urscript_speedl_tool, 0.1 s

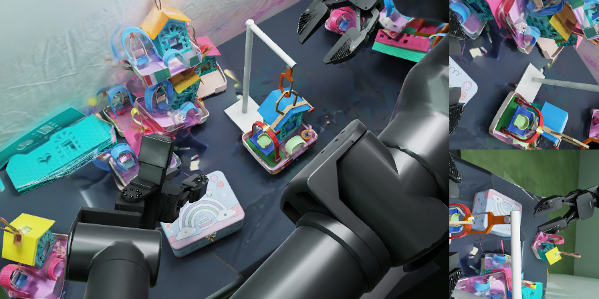R 176 779 630, -66 50 -56, -63 4 78, 58. L -78 879 406, 27 70 66, 94 -6 -33, 35. Camera 1084, 0 89 46, 100 0 0

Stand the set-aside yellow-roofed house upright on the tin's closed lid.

speedl(in_tool([0.000, 0.000, 0.000, 0.00, 0.00, 0.00]), a=5) # right
rq_move(74) # right
speedl(in_tool([-0.106, -0.092, -0.040, 0.47, -0.05, -0.61]), a=5) # left
rq_move(143) # left
